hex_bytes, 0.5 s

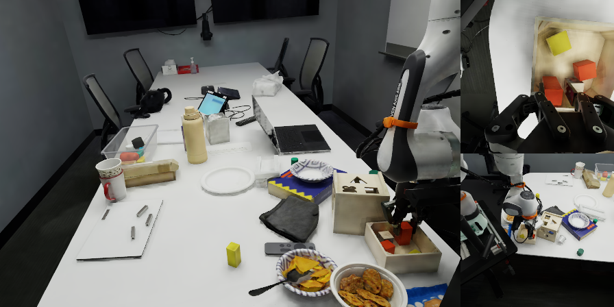R 420 572 670, 0 100 0, -100 0 -4, 41. Camera 625, -4 42 91, 100 8 0

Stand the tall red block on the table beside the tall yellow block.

81580A7E081C7FD815FFF
